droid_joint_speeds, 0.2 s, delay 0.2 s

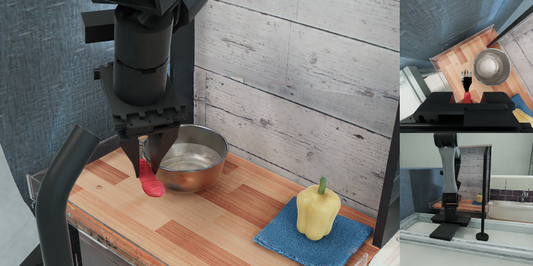R joints 14 81 55 -51 -15 -46, 244 74 90, 16 31 -94, 88 -48 -1, 16. Camera -150 -364 487, 64 57 -51, 67 -75 0

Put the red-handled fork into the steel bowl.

[-0.14, 0.22, 0.19, 0.23, -0.46, -0.22, 1.00]
